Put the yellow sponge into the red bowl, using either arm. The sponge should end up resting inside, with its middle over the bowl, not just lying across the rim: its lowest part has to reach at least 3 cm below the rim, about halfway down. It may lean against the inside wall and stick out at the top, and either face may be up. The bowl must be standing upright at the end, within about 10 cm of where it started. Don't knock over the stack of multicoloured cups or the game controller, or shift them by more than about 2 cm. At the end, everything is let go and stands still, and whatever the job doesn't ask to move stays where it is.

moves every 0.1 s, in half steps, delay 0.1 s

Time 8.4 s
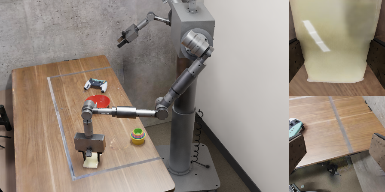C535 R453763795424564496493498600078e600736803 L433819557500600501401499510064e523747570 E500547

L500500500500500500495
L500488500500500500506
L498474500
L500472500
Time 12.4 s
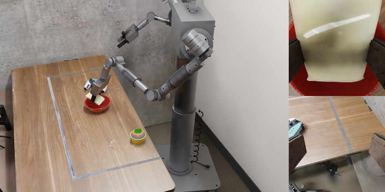C535 R453763795424564496493498600078e600736803 L423801676465592515540500592064e513742599 E500547

L498526500e490494495
L498526500
L498524500
L500522500
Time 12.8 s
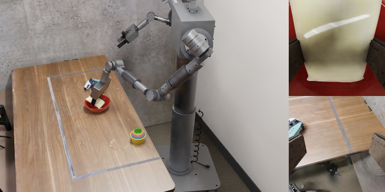C535 R453763795424564496493498600078e600736803 L423807675466593515541501591064e513742599 E500547

L500522502
L500512500
L500510500
L500514500
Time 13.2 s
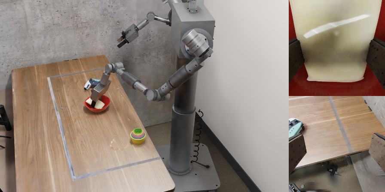C535 R453763795424564496493498600078e600736803 L423811676465593515541501591064e513742599 E500547

L502512500e493496493
L500508500e491494493
L498502498500500500515
L500500500500500498515
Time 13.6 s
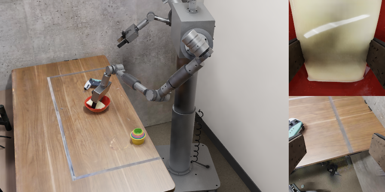C535 R453763795424564496493498600078e600736803 L423813676466593515541501591069e513742599 E500547

hold
hold
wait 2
L504488498
L508476497
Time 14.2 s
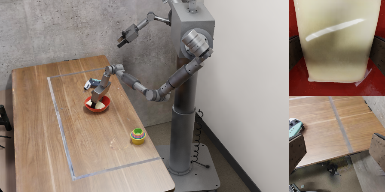C535 R453763795424564496493498600078e600736803 L423813675466593515541500591079e512742598 E500547

L510474497
L511474495
L509474495
L504486496
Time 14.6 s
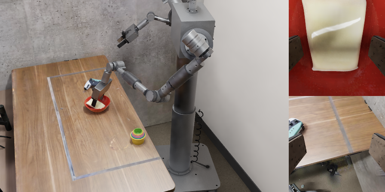C535 R453763795424564496493498600078e600736803 L425807675466593515541500591079e513742597 E500547

hold
hold
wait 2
L504482498e500500496
L513440491e497500486
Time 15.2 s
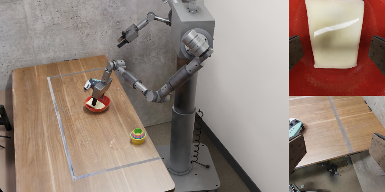C535 R453763795424564496493498600078e600736803 L426805675466593515541500591079e513742596 E500547

L522398478e494498473
L531380467e493496469
L533390465e495496471
L525428474e496496482
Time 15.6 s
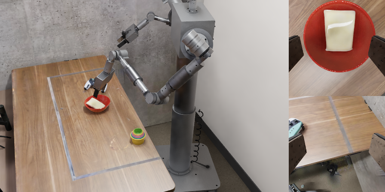C535 R453763795424564496493498600078e600736803 L431784670466593515541501591079e512742592 E500547

L509472489e499498492
L500494498
L500498500
hold
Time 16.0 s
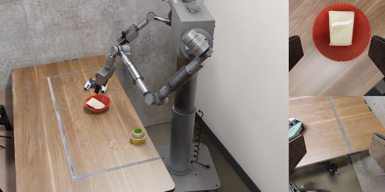C535 R453763795424564496493498600078e600736803 L434778667466593515541501591079e511742590 E500547

hold
hold
hold
hold
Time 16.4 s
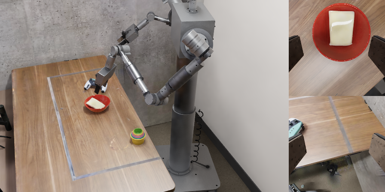C535 R453763795424564496493498600078e600736803 L434778667466593515541501591079e511742590 E500547

hold
hold
hold
hold
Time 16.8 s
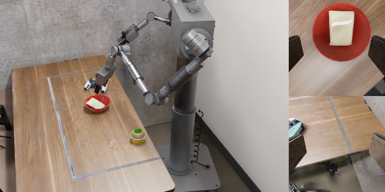C535 R453763795424564496493498600078e600736803 L434778667466593515541501591079e511742590 E500547

hold
hold
hold
hold
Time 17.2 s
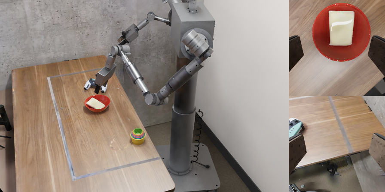C535 R453763795424564496493498600078e600736803 L434778667466593515541501591079e511742590 E500547

done
